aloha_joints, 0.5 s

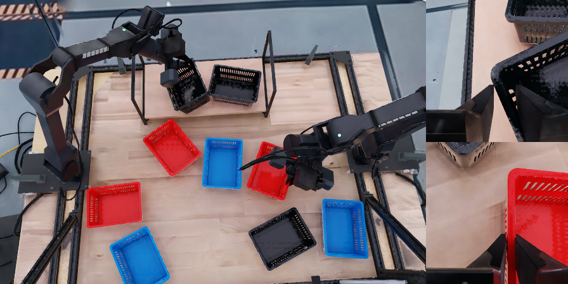R joints 7 71 34 -27 -16 -58, -79 -202 58, -33 35 -87, 41 89 20, 5. L joints 50 112 78 -20 29 46, 316 81 116, 10 -70 -70, -98 4 -18, 17. Camera -281 26 966, 35 -1 -94, -6 -100 -1
[0.866, 1.955, 1.369, -0.354, 0.502, 0.805, 0.21, 0.131, 1.244, 0.585, -0.478, -0.278, -1.010, 0.06]

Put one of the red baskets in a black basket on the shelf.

[0.728, 1.776, 1.257, -0.454, 0.297, 0.625, 0.39, 0.069, 1.179, 0.789, -0.731, -0.250, -0.944, 0.00]
